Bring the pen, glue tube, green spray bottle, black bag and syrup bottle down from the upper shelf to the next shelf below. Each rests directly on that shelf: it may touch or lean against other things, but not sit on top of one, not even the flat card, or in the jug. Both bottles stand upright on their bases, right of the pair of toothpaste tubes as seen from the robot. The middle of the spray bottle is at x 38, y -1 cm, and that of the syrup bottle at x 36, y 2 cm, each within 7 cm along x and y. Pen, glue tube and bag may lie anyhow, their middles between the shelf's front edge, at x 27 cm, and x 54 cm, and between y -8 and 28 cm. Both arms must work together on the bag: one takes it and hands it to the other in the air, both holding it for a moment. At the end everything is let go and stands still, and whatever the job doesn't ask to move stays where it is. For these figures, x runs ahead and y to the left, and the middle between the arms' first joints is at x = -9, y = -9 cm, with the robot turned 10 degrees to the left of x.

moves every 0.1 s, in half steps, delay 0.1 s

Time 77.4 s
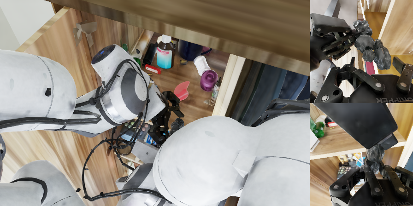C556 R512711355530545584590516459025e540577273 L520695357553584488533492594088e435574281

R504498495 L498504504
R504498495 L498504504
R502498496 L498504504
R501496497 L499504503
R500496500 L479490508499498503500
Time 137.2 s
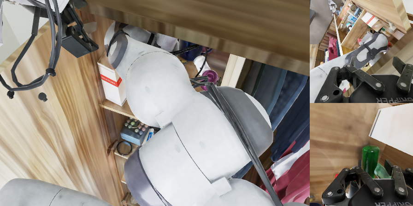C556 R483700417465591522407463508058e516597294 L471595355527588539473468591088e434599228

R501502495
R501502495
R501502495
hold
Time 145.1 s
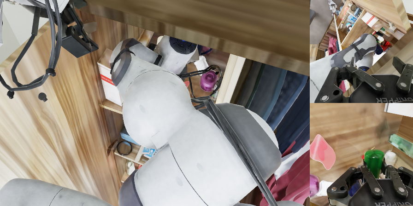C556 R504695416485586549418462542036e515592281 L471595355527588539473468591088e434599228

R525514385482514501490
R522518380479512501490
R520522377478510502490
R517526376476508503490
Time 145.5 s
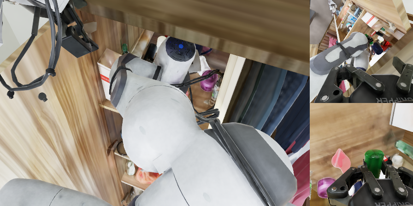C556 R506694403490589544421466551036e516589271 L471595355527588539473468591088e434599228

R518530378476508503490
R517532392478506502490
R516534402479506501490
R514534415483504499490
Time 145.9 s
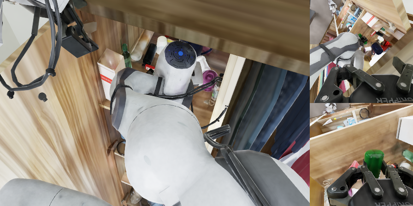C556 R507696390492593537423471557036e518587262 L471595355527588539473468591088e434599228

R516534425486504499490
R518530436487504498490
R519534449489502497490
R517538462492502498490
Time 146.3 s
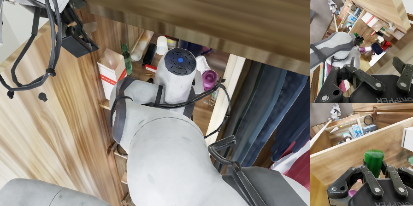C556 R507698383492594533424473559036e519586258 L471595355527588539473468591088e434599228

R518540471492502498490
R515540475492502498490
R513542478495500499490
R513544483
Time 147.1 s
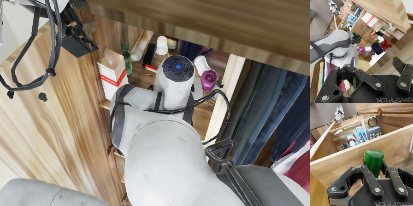C556 R508702380494595531424476560036e518586258 L471595355527588539473468591088e434599228

R509522488
R509522488497500502524
R507518489497500502524
R504512491498500504524
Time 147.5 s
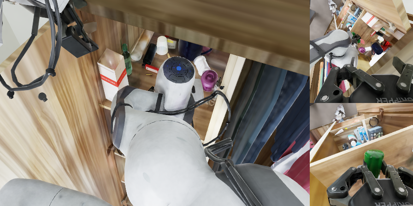C556 R510704379495595530424477561041e518586259 L471595355527588539473468591088e434599228

R499506494500500504520
R495502496499498503507
R496502498
hold
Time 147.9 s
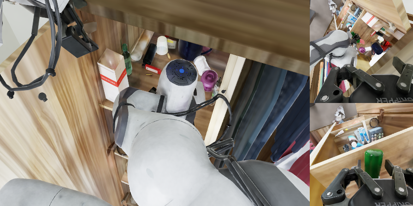C556 R510705379493595530425476561060e519586259 L471595355527588539473468591088e434599228

hold
hold
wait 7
R498492497494500490500
R496484493485500479500
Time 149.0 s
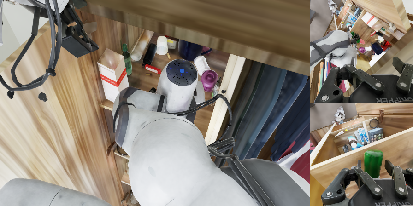C556 R509705378493596529424476561060e518586259 L471595355527588539473468591088e434599228

R496474493479502468500
R503466498480504458500
R510462501481506453505
R516464500484506449505
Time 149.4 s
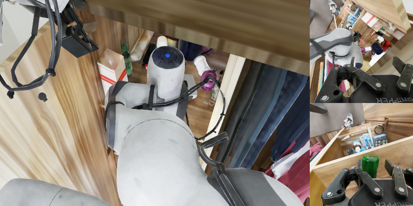C556 R505703375499599517421489561060e515589258 L471595355527588539473468591088e434599228

R522472506486462453505
R524480509485418460500
R524488509481384467500
R522492506476368472500
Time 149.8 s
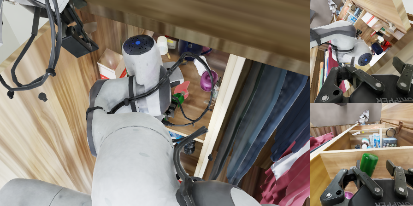C556 R506701375518598511406513531065e510592258 L471595355527588539473468591088e434599228

R512490504472360480500
R502490503470358485500
R497490502470356488500
R494490501469356491500
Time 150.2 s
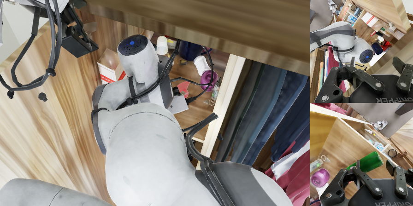C556 R509700376523597511409525467065e515589262 L471595355527588539473468591088e434599228

R493492500469356491500
R495496499468356489500
R495496499470356488500
R495496499472356489500
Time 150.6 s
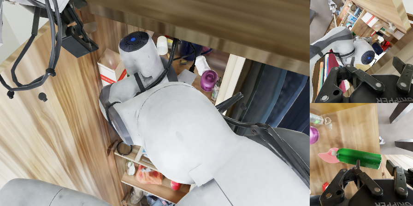C556 R509700376522597510469516406065e527581269 L471595355527588539473468591088e434599228

R494494501472356489500
R494494501472354489500
R496494500474354488500
R497492502474354488500
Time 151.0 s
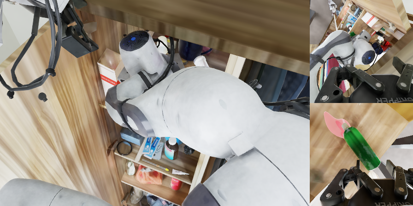C556 R508700376520597509543499410065e535578274 L471595355527588539473468591088e434599228

R495492503483398491500
R497492502492442495500
R499492503500474496500
R499494503502488496500
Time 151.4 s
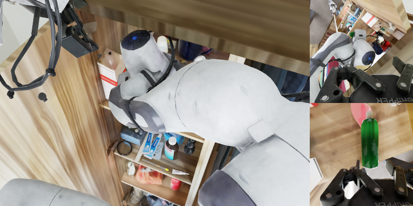C556 R508700376519598508575491434065e539578276 L471595355527588539473468591088e434599228

R499494503505492497500
R502494503505494497500
R500494504
hold
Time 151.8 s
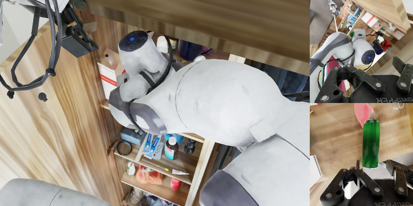C556 R508699377520597510578490438065e540577276 L471595355527588539473468591088e434599228

hold
hold
R501502497
hold
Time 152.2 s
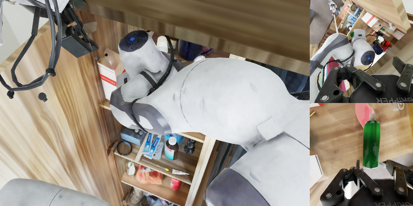C556 R508699377520597511578491438065e541577276 L471595355527588539473468591088e434599228

hold
hold
hold
R508502509496500509500
R514504520491502520500
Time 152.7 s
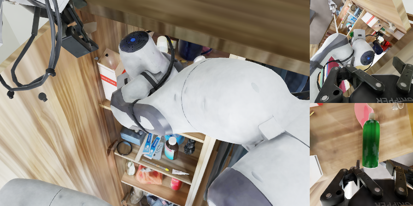C556 R508699376520597511577492437065e541577277 L471595355527588539473468591088e434599228

R520506525487502529500
R522506529485502534500
R521504532487502536500
R515504529487500536500
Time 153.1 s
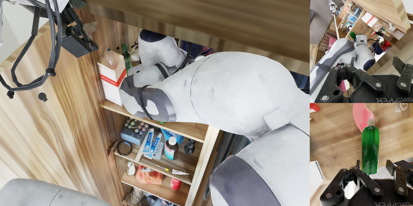C556 R513701380507600505576498435065e543577279 L471595355527588539473468591088e434599228

R508508530487500536500
R507512531488500535500
R502524527491500524500
R498536520492498514500
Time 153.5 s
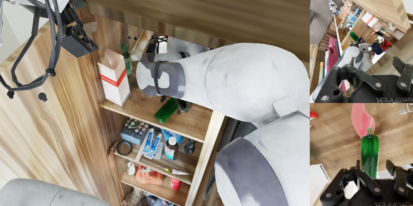C556 R516701383491600501575508434065e545577282 L471595355527588539473468591088e434599228

R491544517495498503500
R488548514
R489540516
R491528520
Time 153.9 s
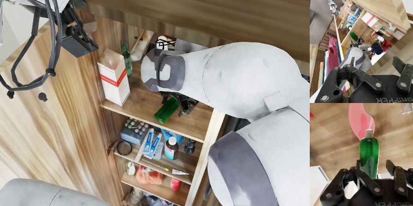C556 R516705383487599498574509434065e543578284 L471595355527588539473468591088e434599228

R493518520
R494512522
R493510520
R493508520
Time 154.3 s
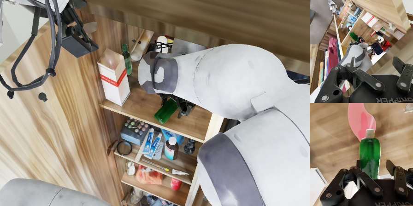C556 R515707383488599498575508434065e540580285 L471595355527588539473468591088e434599228

R496510516
R496510509498498501460
R497508502498498501460
R497504499498500501460
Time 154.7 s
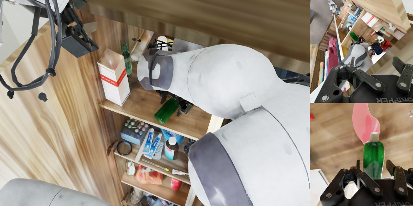C556 R515708385487599499575509435058e538581286 L471595355527588539473468591088e434599228

R499498498498500501460
R500496496498500501463
R500496496499500503464
R501496497499500503464
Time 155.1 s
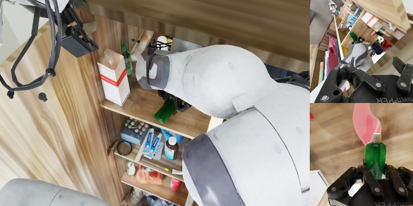C556 R515708386488599498576508435036e536582287 L471595355527588539473468591088e434599228

R501496497
R501496497
R498496497
R496496498
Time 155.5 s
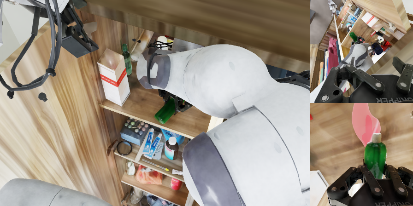C556 R515709386487599498576508435036e536581287 L471595355527588539473468591088e434599228

R494486494
R495478491
R494470490
R495462487
R497468488
R502476487
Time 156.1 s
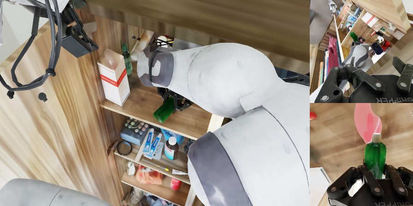C556 R514706386485599498576510435036e538581286 L471595355527588539473468591088e434599228

R504486488501502495490
R507492489500502493490
R509494488499502491490
R509496488500502493490
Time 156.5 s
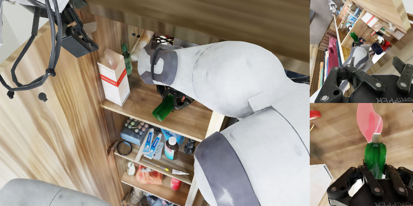C556 R514704385484599498576510435036e540580285 L471595355527588539473468591088e434599228

R507496489
R504496491
R504498495
hold
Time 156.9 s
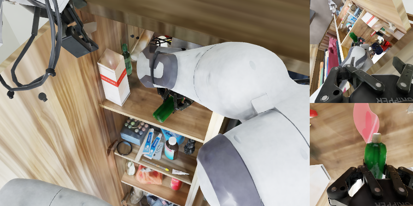C556 R514704384487599497575508435036e540579284 L471595355527588539473468591088e434599228

R502500503
R500500504
R500502504
R500502504
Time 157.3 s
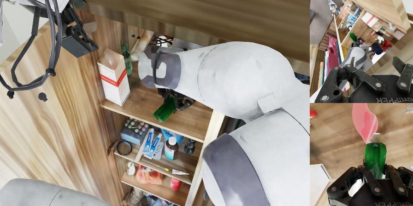C556 R514703384486599498575509435036e541579284 L471595355527588539473468591088e434599228

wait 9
R500502500e494502501
R500500500500500496490e493502497
R500500496500500493490e493500492
R500496493503498489490e492498486
R500494488505498485490e493496481
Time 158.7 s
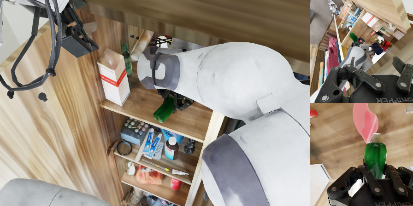C556 R514703383488599498576508435036e541579283 L471595355527588539473468591088e434599228

R500492484507498484490e494494474
R498490480509498483490e498492469
R497490476510498482490e503490466
R495488473510498482490e507488465
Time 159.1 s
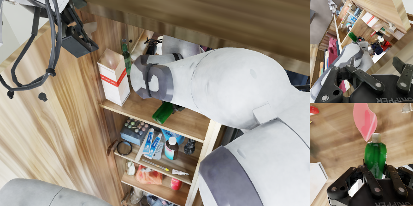C556 R514702382496600502577504437036e540578280 L471595355527588539473468591088e434599228

R491488468510496482490e515488466
R487488466511496484490e522486466
R483490464512494486490e530486468
R480494458514494489490e536484471
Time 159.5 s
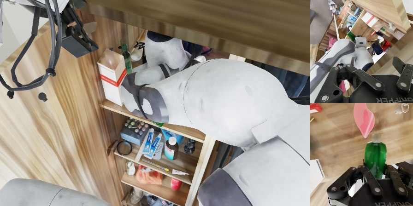C556 R512699379510599511579499439036e540577274 L471595355527588539473468591088e434599228

R475500454514492492490e541484475
R472508449512492493490e544486483
R468516447510490494490e543488491
R467522445510490497490e540490497
